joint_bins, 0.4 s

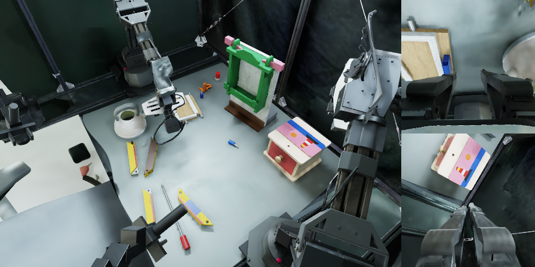R joints -56 -38 12 1 88 90, 186 -326 358, 37 27 -89, 72 52 46, 0. L joints -7 19 10 1 90 1, -34 169 77, 9 49 -87, -98 17 -1, 31. Camera -311 -529 794, 35 55 -76, 84 -55 -1

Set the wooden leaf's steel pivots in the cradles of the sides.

128 129 128 128 127 127 0 135 128 131 132 125 134 132
